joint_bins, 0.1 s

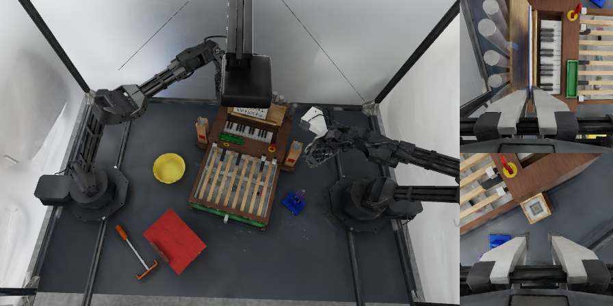R joints -30 -34 49 -7 52 14, 131 -263 174, 25 28 -93, 78 -63 2, 26. L joints 40 35 -41 -20 85 52, 305 -10 217, -17 -40 -90, -97 24 8, 2. Camera -283 6 998, 43 0 -90, 4 -100 2

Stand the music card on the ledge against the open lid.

128 128 128 128 128 128 105 128 128 128 128 128 128 0
